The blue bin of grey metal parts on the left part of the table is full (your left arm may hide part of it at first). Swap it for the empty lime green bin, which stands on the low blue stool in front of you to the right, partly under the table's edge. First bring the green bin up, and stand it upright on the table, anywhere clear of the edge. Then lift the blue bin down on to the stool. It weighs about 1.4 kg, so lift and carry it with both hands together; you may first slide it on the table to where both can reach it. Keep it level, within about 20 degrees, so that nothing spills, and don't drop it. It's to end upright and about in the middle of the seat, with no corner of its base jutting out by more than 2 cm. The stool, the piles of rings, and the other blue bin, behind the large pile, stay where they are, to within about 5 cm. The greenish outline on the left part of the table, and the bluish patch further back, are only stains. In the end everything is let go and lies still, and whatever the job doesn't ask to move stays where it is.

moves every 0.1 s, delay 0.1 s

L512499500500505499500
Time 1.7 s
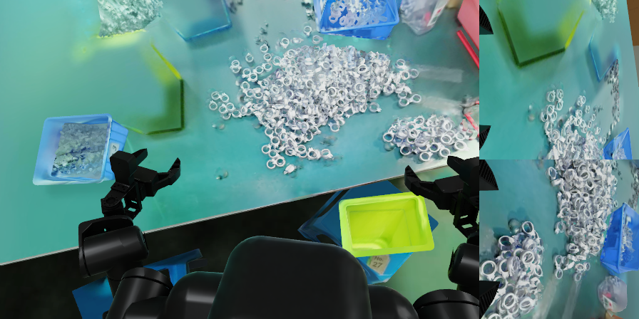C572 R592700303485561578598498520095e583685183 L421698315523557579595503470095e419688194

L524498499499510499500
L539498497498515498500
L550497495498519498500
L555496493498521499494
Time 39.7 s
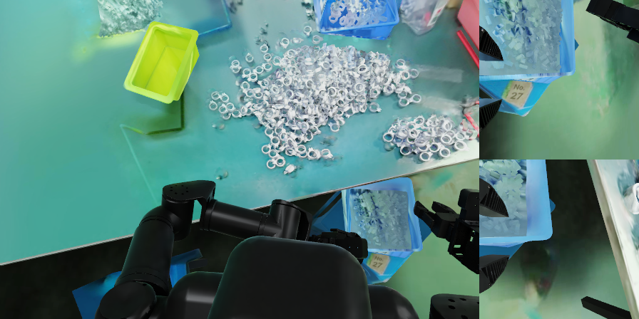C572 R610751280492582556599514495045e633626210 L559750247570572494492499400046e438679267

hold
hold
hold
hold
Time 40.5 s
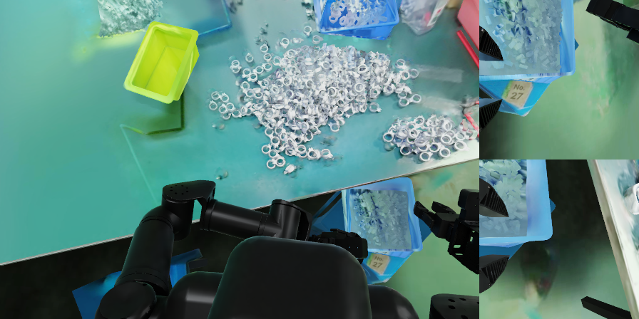C572 R610751280492582556599514495045e633626210 L559750247570572494492499400046e438679267

done
